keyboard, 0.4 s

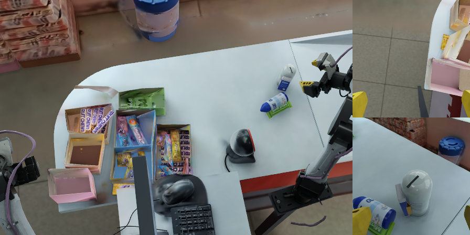R 469 1358 761, -75 43 49, 55 2 83, 94. L -461 1195 357, -17 88 45, 95 2 31, 94. Camera 1504, 0 92 40, 100 0 0

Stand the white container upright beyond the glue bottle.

-
